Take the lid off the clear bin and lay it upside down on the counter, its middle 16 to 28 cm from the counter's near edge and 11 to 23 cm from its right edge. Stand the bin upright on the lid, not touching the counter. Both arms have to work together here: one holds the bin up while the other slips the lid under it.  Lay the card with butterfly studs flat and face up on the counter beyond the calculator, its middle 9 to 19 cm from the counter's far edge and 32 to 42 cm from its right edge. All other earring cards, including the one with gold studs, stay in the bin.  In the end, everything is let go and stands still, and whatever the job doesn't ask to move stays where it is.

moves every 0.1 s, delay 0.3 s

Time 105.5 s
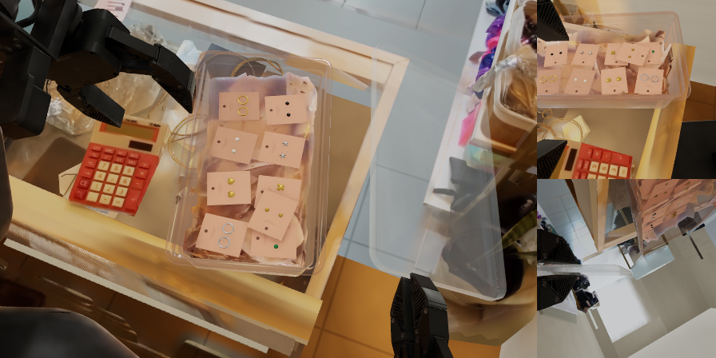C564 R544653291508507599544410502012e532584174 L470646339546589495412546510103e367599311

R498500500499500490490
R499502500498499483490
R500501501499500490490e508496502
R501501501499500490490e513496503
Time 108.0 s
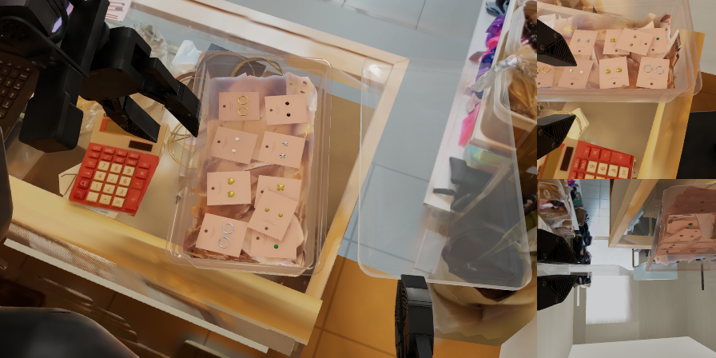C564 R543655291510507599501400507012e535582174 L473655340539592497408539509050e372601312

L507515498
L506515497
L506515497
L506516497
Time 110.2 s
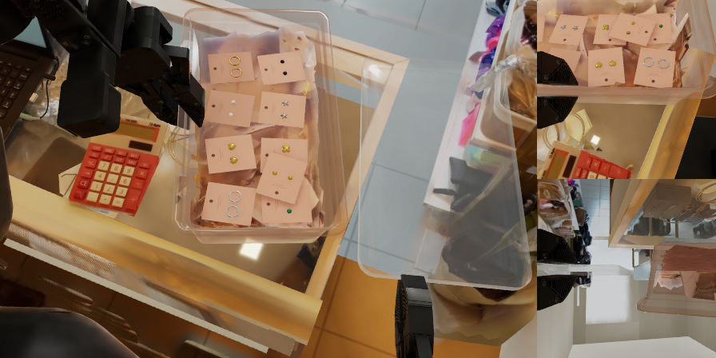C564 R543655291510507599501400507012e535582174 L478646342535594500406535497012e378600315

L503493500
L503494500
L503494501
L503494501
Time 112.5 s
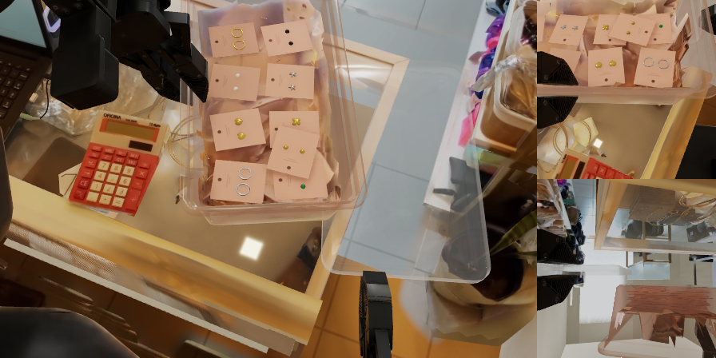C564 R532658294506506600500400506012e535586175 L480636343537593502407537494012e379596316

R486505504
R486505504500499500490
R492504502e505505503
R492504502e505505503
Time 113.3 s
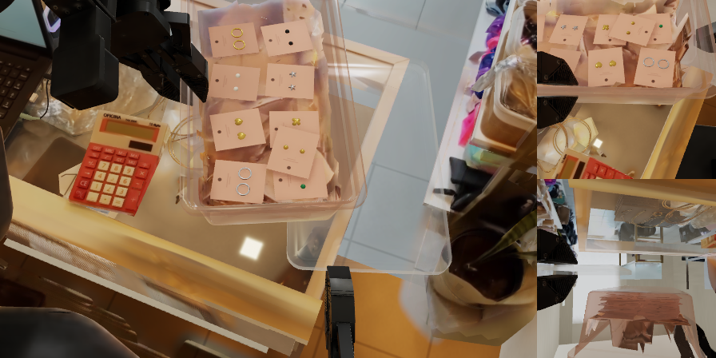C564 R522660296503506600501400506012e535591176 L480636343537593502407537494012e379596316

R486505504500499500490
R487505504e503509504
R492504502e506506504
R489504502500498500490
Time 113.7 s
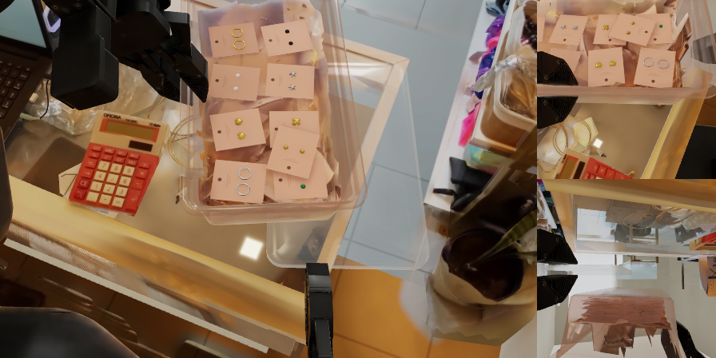C564 R516662297501506600500400506012e534594177 L480636343537593502407537494012e379596316

R487504503
R486505504
R486505504500499500490
R486505504
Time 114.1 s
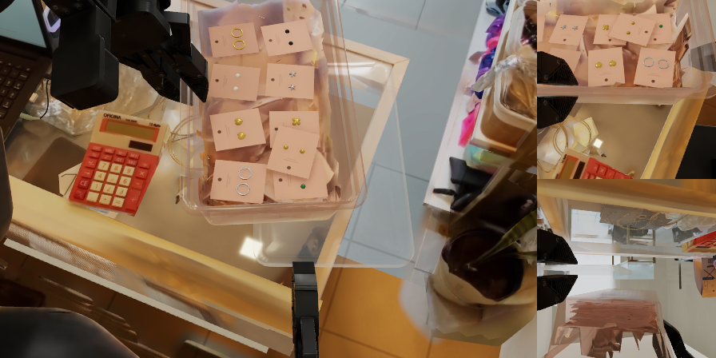C564 R512663298500506600500400506012e534597178 L480636343537593502407537494012e379596316

R487505504500498500490e502509505
R487505504e503509505
R490503503
R491503502
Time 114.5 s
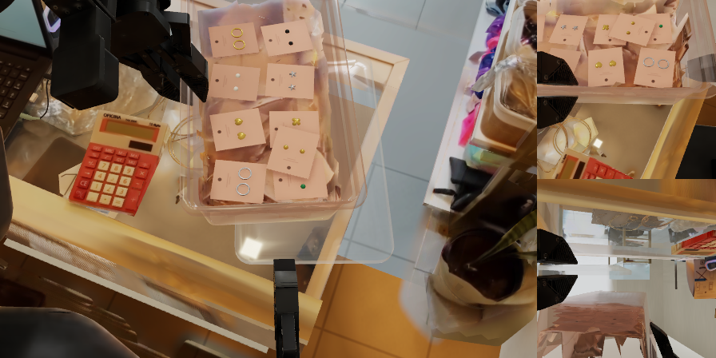C564 R506664299499505600500400505012e532600179 L480636343537593502407537494012e379596316

R492504502
R491504503500499500490
R491503503e504507505
R492503503e505506505
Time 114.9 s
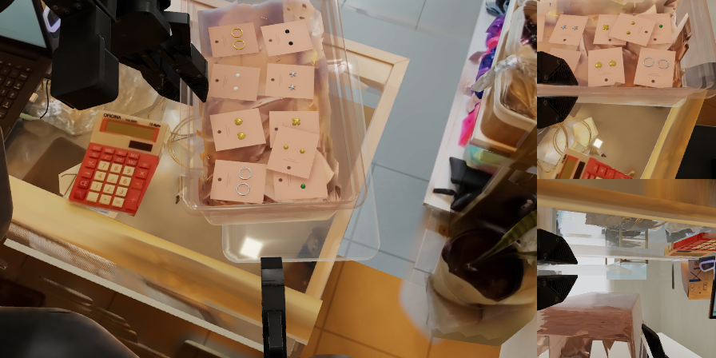C564 R502665300497505600500400505012e532603180 L480636343537593502407537494012e379596316

R492503502
R493503502
R494502502500499500490
R495502501
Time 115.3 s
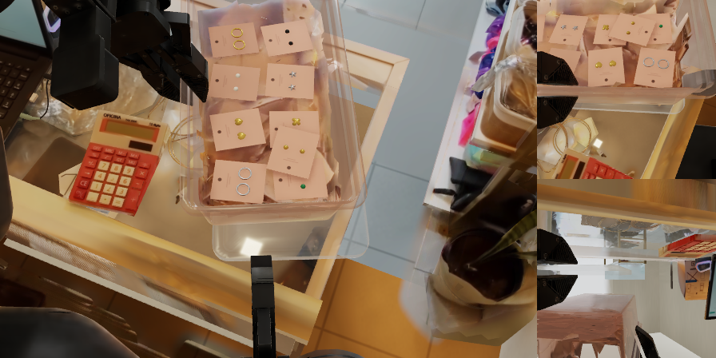C564 R499666301497505600500400505012e532605181 L480636343537593502407537494012e379596316

R495502501
R495502501e504504504
R496502502e505504504
R495503502
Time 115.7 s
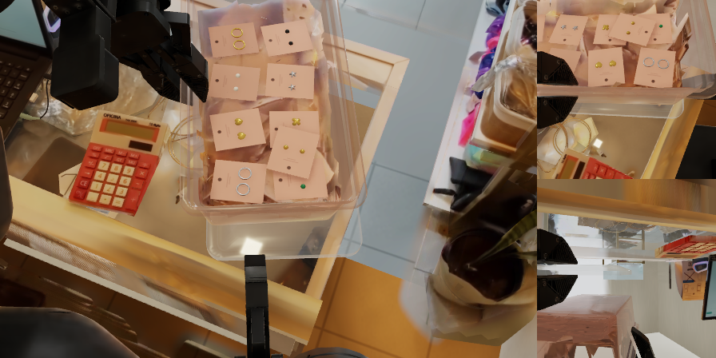C564 R497667301496505600500400505012e532606182 L480636343537593502407537494012e379596316

R495503501499499500490
R495502501
R495501501
R496501502
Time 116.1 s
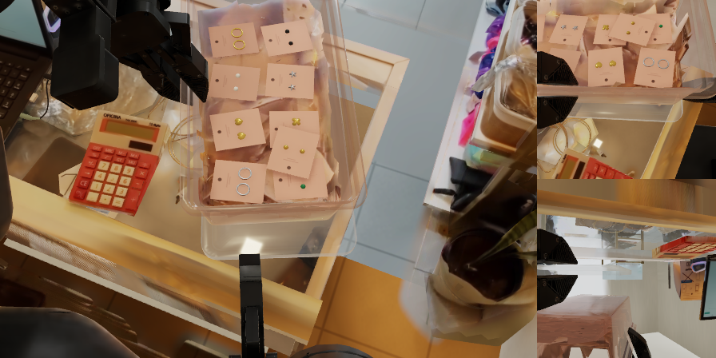C564 R496667302496505600500400505012e532607183 L480636343537593502407537494012e379596316

R496502502500499500490
R496502502e503505504
R496502501
R498502500
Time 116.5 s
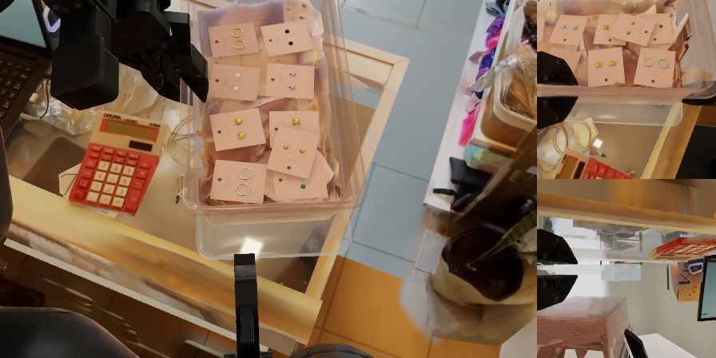C564 R494668302495506600501400506012e532608183 L480636343537593502407537494012e379596316

hold
hold
hold
R500507500498500499490
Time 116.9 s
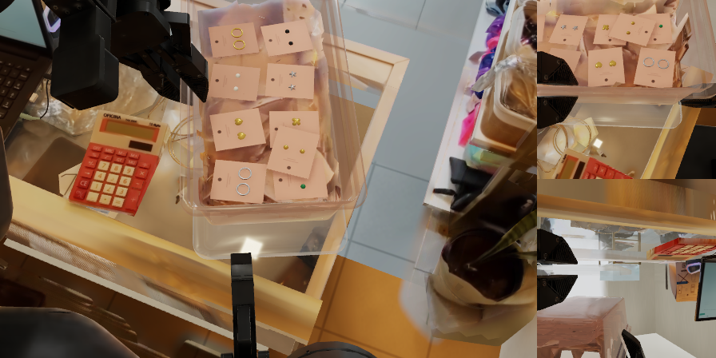C564 R493668302495506600501400506012e532609184 L480636343537593502407537494012e379596316

R500512501495500499490
R499513501494500499490
R499511501495500500490
R499508501491500500514
R500507501487500500508
R500504501485500500500
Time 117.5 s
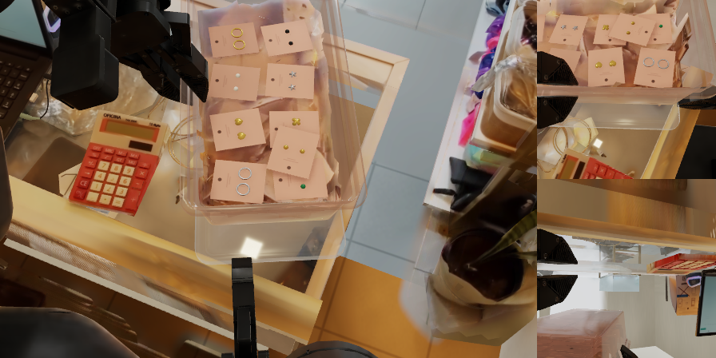C564 R493673302495512599499401512012e533609184 L480636343537593502407537494012e379596316

R499505501484500499500
R499503502485500499500
R499504502485500500500
R500501497491500500500
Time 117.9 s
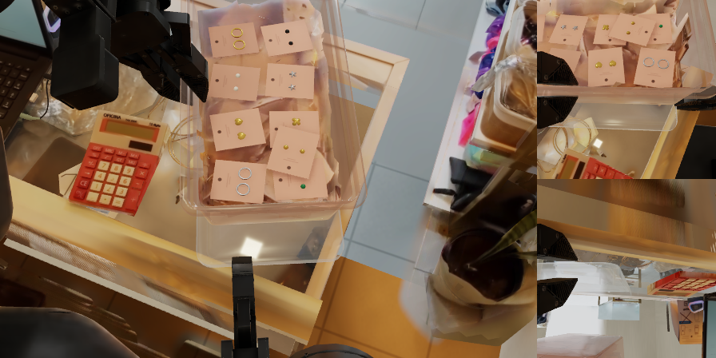C564 R493677303495532595498405532019e534607183 L480636343537593502407537494012e379596316

R500497492
R500495486
R500491485
R509472488500502501500
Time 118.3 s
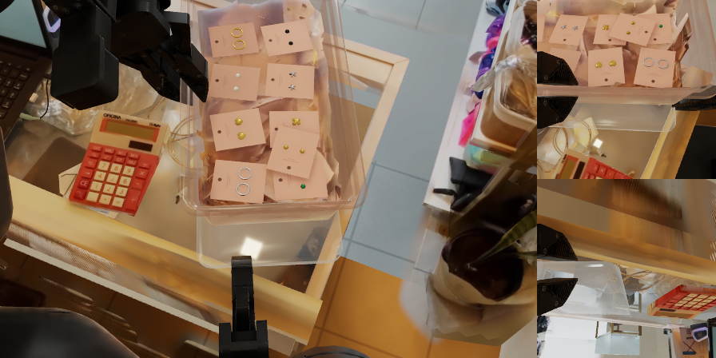C564 R493678302495547588497412547019e535605182 L480636343537593502407537494012e379596316

R518456492500504500500
R524452496500505500500
R527457498499505500500
R517476499
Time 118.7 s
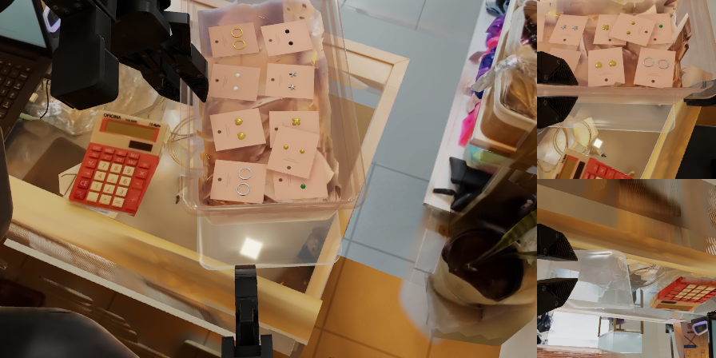C564 R496670298497546589499411546019e538597180 L480636343537593502407537494012e379596316

R505493498
hold
hold
hold
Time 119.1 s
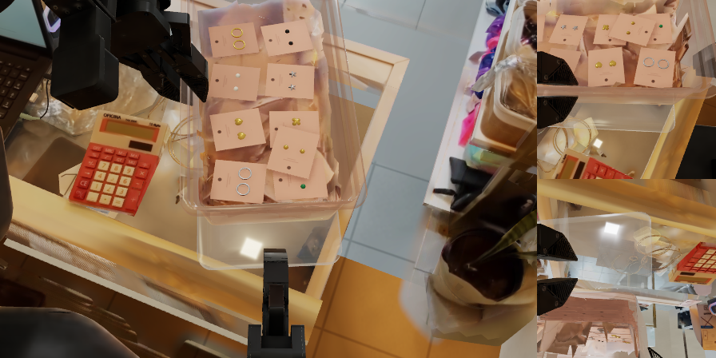C564 R504656298502546589501411546019e542586178 L480636343537593502407537494012e379596316

hold
L501515500
L501530500
L499526498
L499526498
L501531500
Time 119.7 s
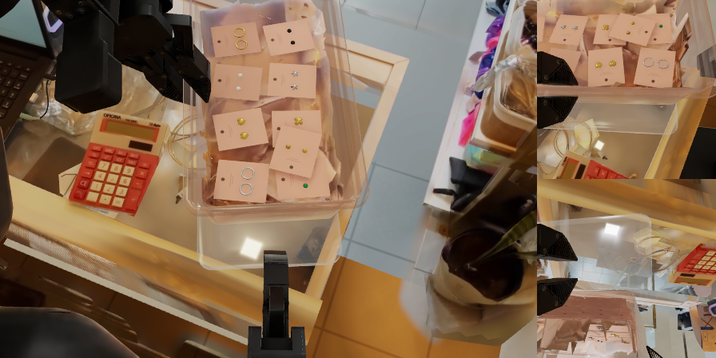C564 R504656298502547588501412547019e542586178 L481639344538593503408538495012e379597316

L499526498
L499525497
L502524500
L500526498
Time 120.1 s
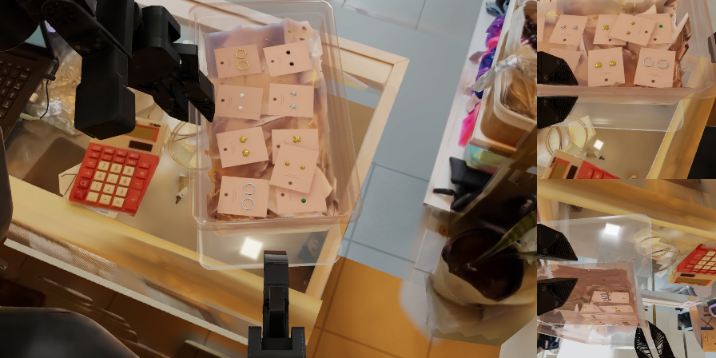C564 R504656298502547588501412547019e542586178 L481650344537593503407537494012e378602314

L501515497
L501512497
L501513499
L501514498
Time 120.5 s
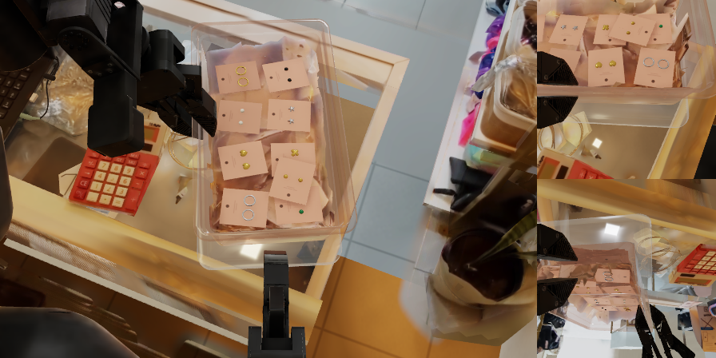C564 R504656298502547588501412547019e542586178 L481658344537593502407537494012e379604313

L501511498
L501509497
L501508498
L501507498
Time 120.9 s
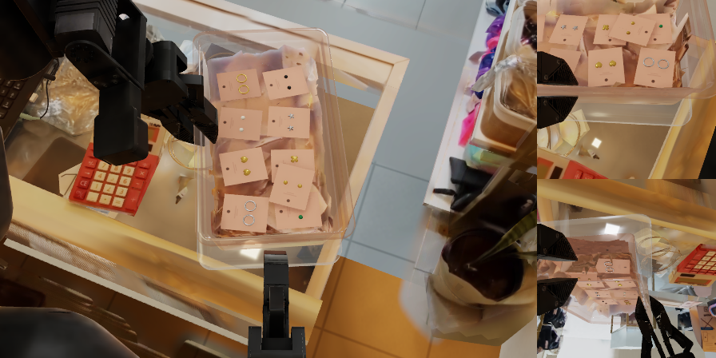C564 R504656298502547588501412547019e542586178 L481663344537593502407537494012e379606312

L501507498
L501507498
L500507498
L499505498
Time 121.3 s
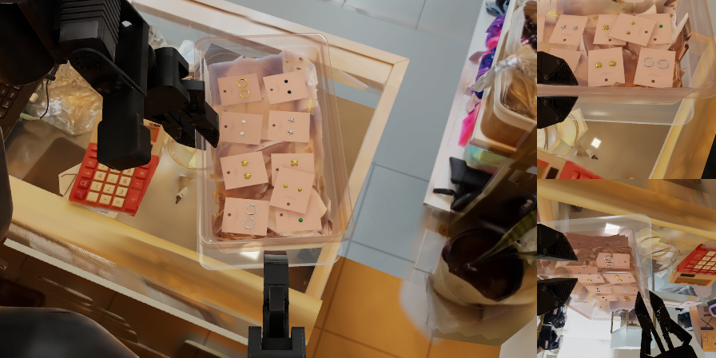C564 R504656298502547588501412547019e542586178 L481665344537593502407537494012e379607312

L499504498
L499504498
L499504498
L498504498
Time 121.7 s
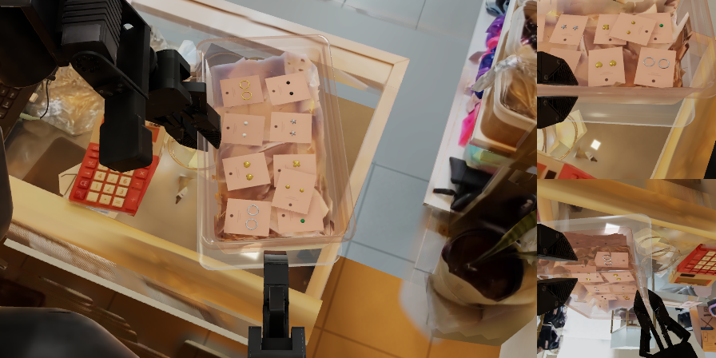C564 R504656298502547588501412547019e542586178 L482666344538593502408538494012e379607312

L499503498
L499502498
L499502498
L499502499
L499502499
L499501499
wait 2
L499501499500500500518
L499501500500500500518
L500501500500500500515
L500498502501500500506
L500498503
L501498502
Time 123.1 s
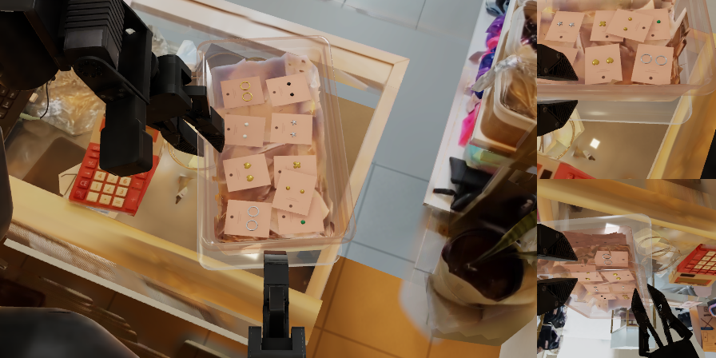C564 R504656298502547588501412547019e542586178 L482667343537593502407537495025e380607312

L501498502
hold
L495487501
L490474500
L488467501
L487467501
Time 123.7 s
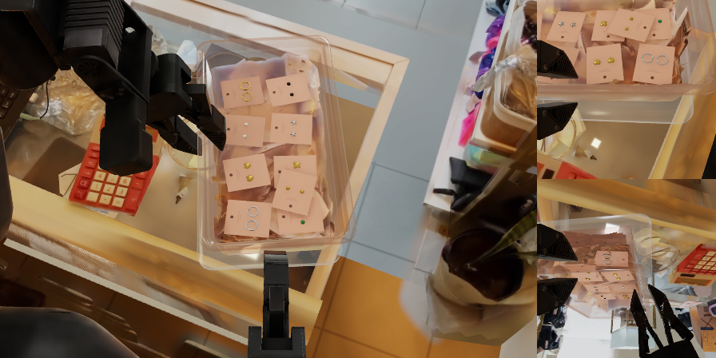C564 R504656298502547588501412547019e542586178 L481666343536593502407537495028e379607312

L478469496500497498500
L469470492501494496500
L461473488501493495500
L459475485501493495500
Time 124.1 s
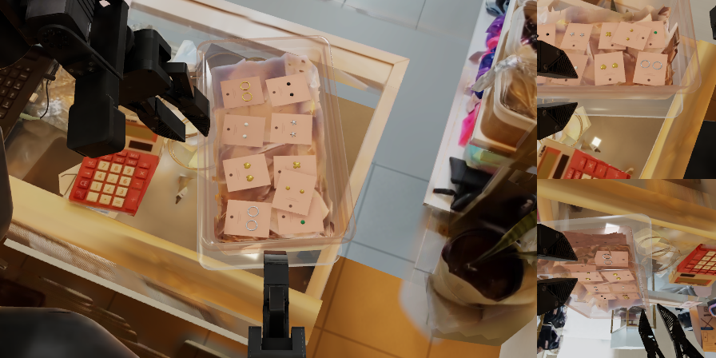C564 R504656298502547588501412547019e542586178 L476654342537593502407537495028e373603311

L458475485501492496500
L458475484500492495500
L458475484501493495500
L457476485501492496500
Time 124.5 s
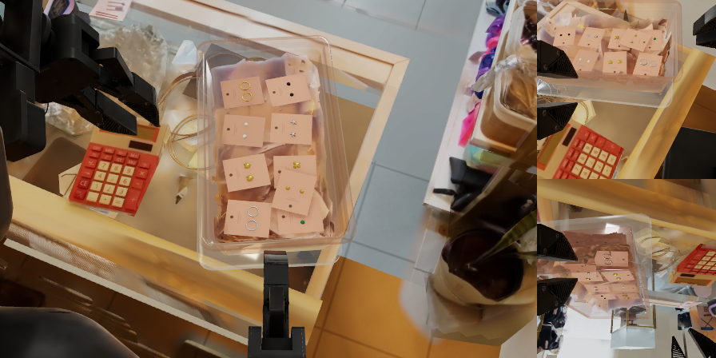C564 R504656298502547588501412547019e542586178 L462642337543590508411544486028e356600303

L457475485501492496500
L457475486501492496500
L472487492501495498500
L488499498
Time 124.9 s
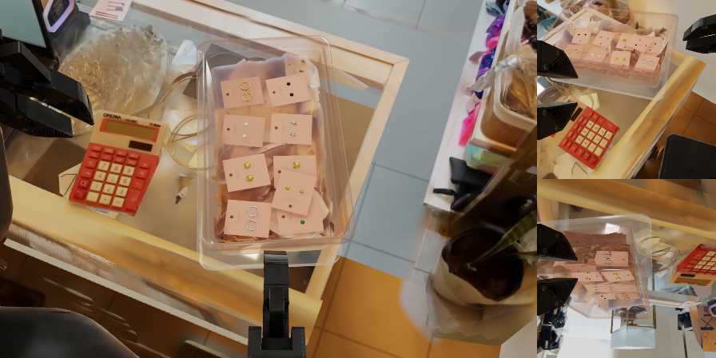C564 R504656298502547588501412547019e542586178 L446631330549586513417551478028e339594290

L499502498
hold
hold
hold
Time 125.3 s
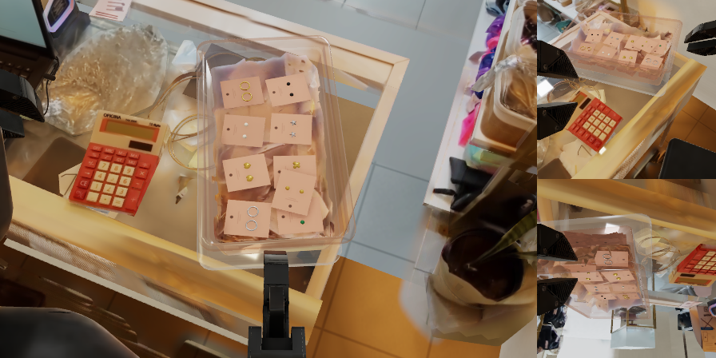C564 R504656298502547588501412547019e542586178 L437626328550585517420553474028e330586279

R504491514
R507482528500502500500
R509473538502503500500
R509473538502503501500
R507483530500501500540
R505494522497500500540
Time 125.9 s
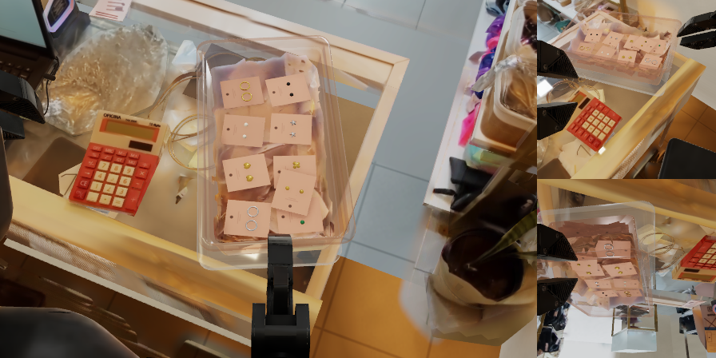C564 R505653304503549587501413549019e542590179 L438626328551585517420553474028e330586278

R503500518495500500532
R502498513498500500514
R502499513498500501500e503519513
R501505512494499501500
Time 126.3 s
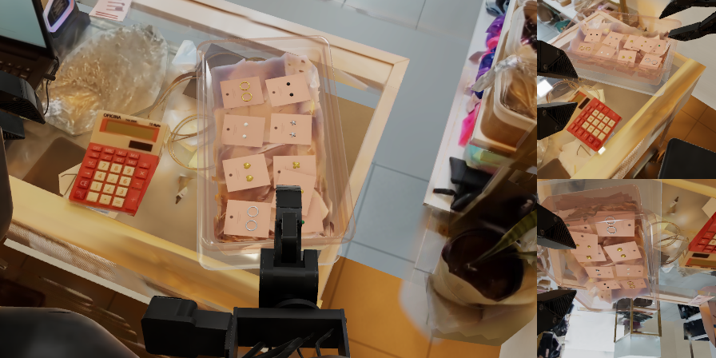C564 R507649313504553585502415553052e540602183 L438626328551585517420553474028e330586278

R502503516494499500500
R501500512
R502501512497499500500
R501507512493499500500
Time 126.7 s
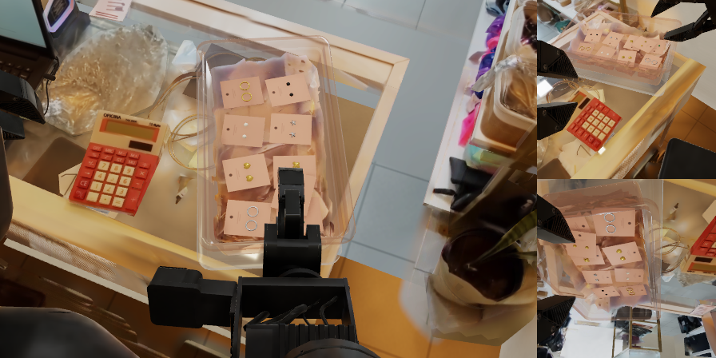C564 R508651317502560580502420560060e540610188 L438626328551585517420553474028e330586278

R503504516494499500500
R501501513
R502501512497500500500
R501507511492499500500
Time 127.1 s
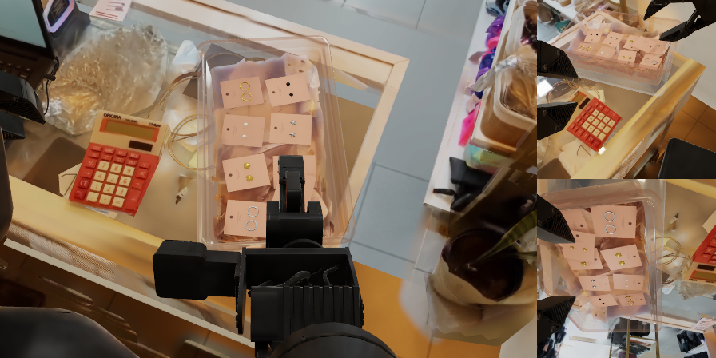C564 R508653321501567574501426567060e540619196 L438626328551585517420553474028e330586278

R502505516493499500500
R503503518493500500500
R502505517491500500500
R502503517492500500500
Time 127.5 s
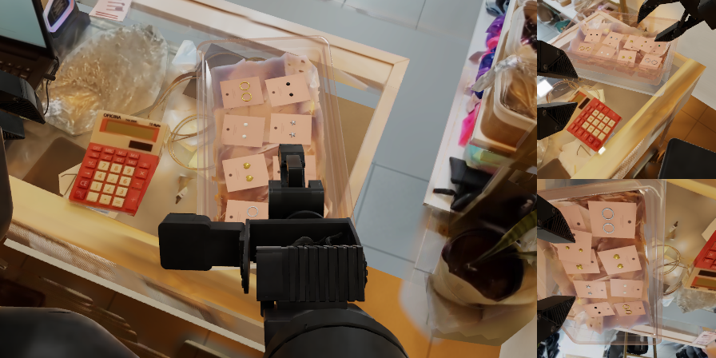C564 R508656325500574567500433574060e540627205 L438626328551585517420553474028e330586278

R502503517492500500500
R501504517490499500500
R501503516491500500500
R502502516492500500500
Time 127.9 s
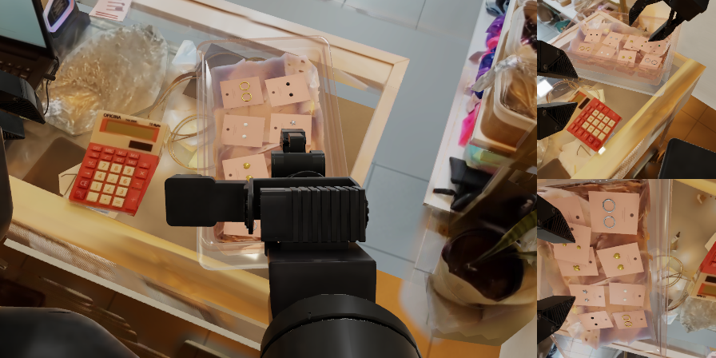C564 R509659329500583556500444583060e539635220 L438626328551585517420553474028e330586278

R500503513491500501500
R500503513492500501500
R499502512494500500500
R500502510494500500500
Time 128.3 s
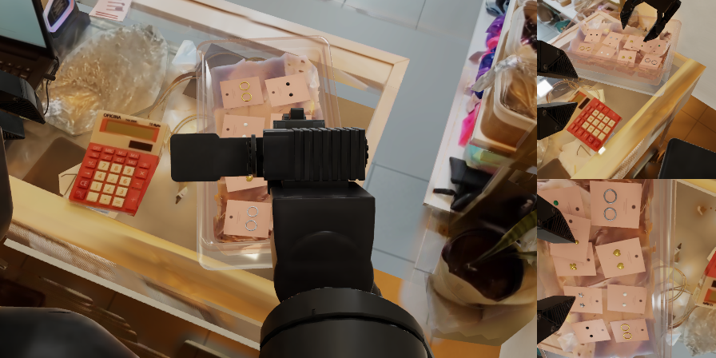C564 R510662334500591542499458591060e540638235 L438626328551585517420553474028e330586278

R504502508494498497500
R502502508495498498500
R501502508495499499500
R501502507495500499500e515479527
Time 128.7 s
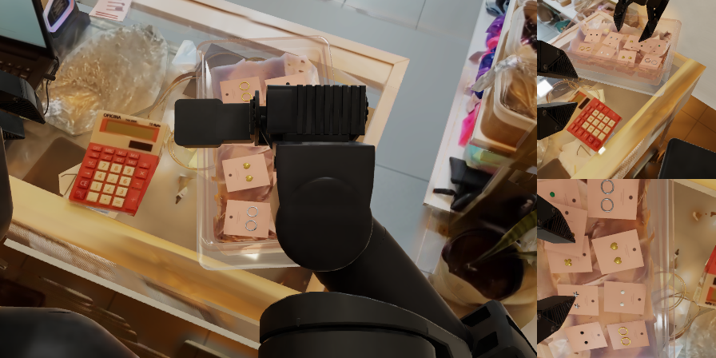C564 R509663337499595532501468595060e552632251 L438626328551585517420553474028e330586278

R502500507496500499500e512482523
R501500506
R501500506498500499500
R500502504496500500500e505489514
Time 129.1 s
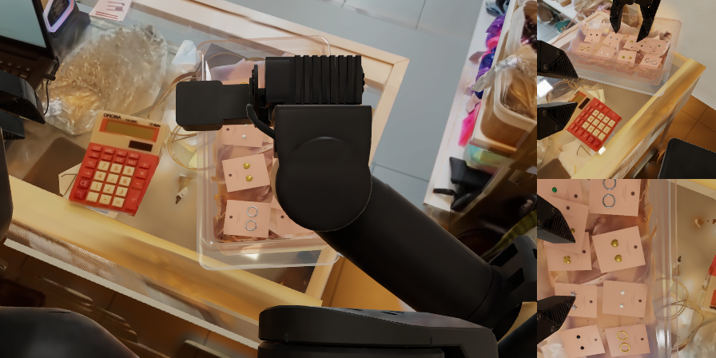C564 R509665339499597524500476597060e560624262 L438626328551585517420553474028e330586278

R501501505497500500500
R502501506498500499500
R501502505497500500500e504489513
R500502504496500500500e505486515
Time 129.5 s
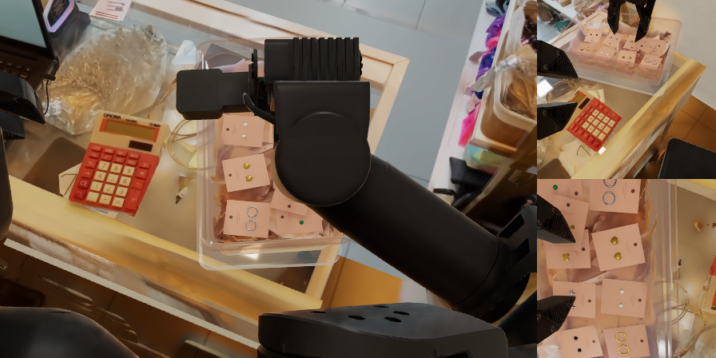C564 R510665340499598520499480598060e562620268 L438626328551585517420553474028e330586278

R503500507497500499500
R501501506497500500500
R500501504497500500500
R499501504497500500500e504487514
